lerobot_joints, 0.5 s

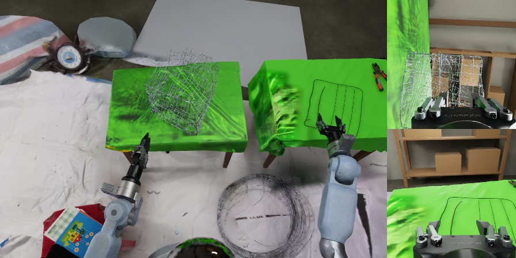R joints -51 57 44 80 27 -29 -9, 646 -546 109, 91 -13 -39, -15 -99 -1, 66. L joints 80 -61 -24 -123 -118 -7 -11, 506 188 196, 97 -24 -10, 12 4 99, 36. Camera 64 11 1231, 42 1 -91, 0 -100 0
{"right_j1.pos": -50.8, "right_j2.pos": 57.2, "right_j3.pos": 43.5, "right_j4.pos": 79.8, "right_j5.pos": 27.0, "right_j6.pos": -28.7, "right_j7.pos": -8.9, "right_grip.pos": 64, "left_j1.pos": 79.8, "left_j2.pos": -61.3, "left_j3.pos": -24.4, "left_j4.pos": -123.2, "left_j5.pos": -118.3, "left_j6.pos": -6.9, "left_j7.pos": -11.2, "left_grip.pos": 34}

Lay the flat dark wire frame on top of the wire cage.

{"right_j1.pos": -34.7, "right_j2.pos": 55.3, "right_j3.pos": 38.4, "right_j4.pos": 56.8, "right_j5.pos": 23.7, "right_j6.pos": -26.8, "right_j7.pos": -7.6, "right_grip.pos": 64, "left_j1.pos": 79.8, "left_j2.pos": -61.3, "left_j3.pos": -24.4, "left_j4.pos": -123.2, "left_j5.pos": -118.3, "left_j6.pos": -6.9, "left_j7.pos": -11.2, "left_grip.pos": 35}
